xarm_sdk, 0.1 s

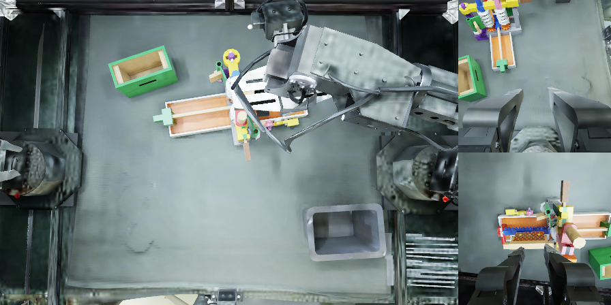R 114 -83 244, 7 -1 -100, -13 99 -2, 24. L 8 309 319, 0 -69 -73, -100 1 0, 26. Camera -5 -7 717, 7 1 -100, 1 -100 0
right.set_servo_cartesian([113.5, -83.3, 244.0, -178.8, 3.8, -172.2])
right.set_gripper_position(325)
left.set_servo_cartesian([8.2, 308.8, 319.4, -179.9, -43.3, -90.3])
left.set_gripper_position(349)

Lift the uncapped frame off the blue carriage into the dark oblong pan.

right.set_servo_cartesian([119.8, -84.2, 241.3, -179.4, 3.8, -182.8])
right.set_gripper_position(312)
left.set_servo_cartesian([8.2, 308.9, 319.3, -179.9, -43.2, -90.4])
left.set_gripper_position(346)
